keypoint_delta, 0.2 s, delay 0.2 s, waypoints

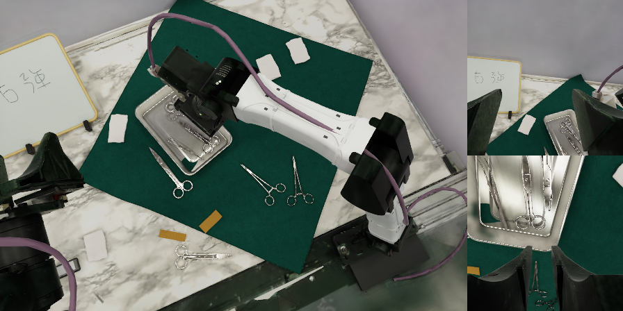R -52 669 230, -27 94 20, 61 1 79, 25. L -287 402 95, -33 -12 94, 93 -24 30, 88. Camera 774, 0 97 22, 100 0 0

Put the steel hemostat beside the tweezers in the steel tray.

R548514448502502496510501502 L500500500
